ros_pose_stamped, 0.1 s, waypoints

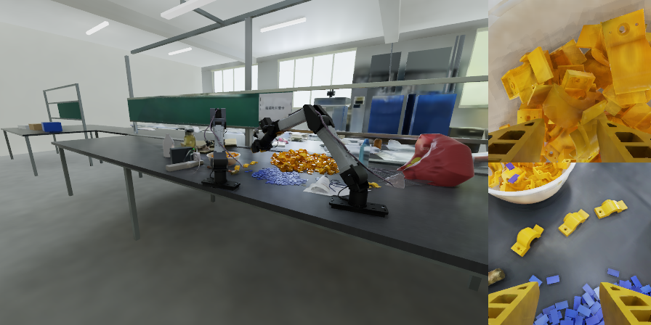R 318 231 137, 46 62 -63, 81 -59 1, 46. L 384 544 92, -3 -8 -100, 94 34 -5, 39. Camera -863 -227 373, 88 41 -24, 42 -91 0
right_pose: {position: {x: 0.3183, y: 0.2314, z: 0.1366}, orientation: {x: -0.804, y: -0.412, z: -0.383, w: 0.190}}
right_gripper: {position: 0.0457}
left_pose: {position: {x: 0.3844, y: 0.5442, z: 0.0919}, orientation: {x: 0.572, y: 0.819, z: -0.040, w: 0.011}}
left_gripper: {position: 0.0393}

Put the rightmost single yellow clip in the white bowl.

right_pose: {position: {x: 0.3183, y: 0.2315, z: 0.1368}, orientation: {x: -0.803, y: -0.413, z: -0.383, w: 0.196}}
right_gripper: {position: 0.0456}
left_pose: {position: {x: 0.3661, y: 0.5335, z: 0.1612}, orientation: {x: 0.573, y: 0.818, z: 0.017, w: 0.036}}
left_gripper: {position: 0.0402}
